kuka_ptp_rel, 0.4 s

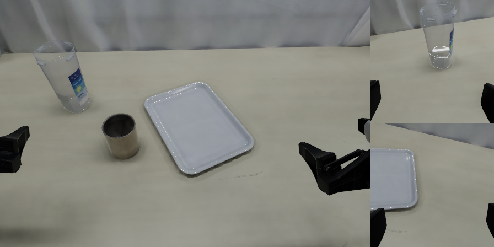R joints 17 41 -11 -8 1 0, 238 -238 185, 86 23 -45, 32 -94 15, 100. L joints 6 49 -7 15 -15 -5, 258 302 178, 92 1 -39, -6 -99 -16, 100. Camera 8 -1 488, 65 -2 -76, -1 -100 1

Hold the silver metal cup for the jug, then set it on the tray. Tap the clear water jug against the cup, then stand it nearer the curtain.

R: PTP_REL {A1 5.08, A2 12.37, A3 -5.70, A4 -4.89, A5 -5.25, A6 3.76}
L: PTP_REL {A1 2.08, A2 14.28, A3 -4.04, A4 3.85, A5 -10.26, A6 -2.33}
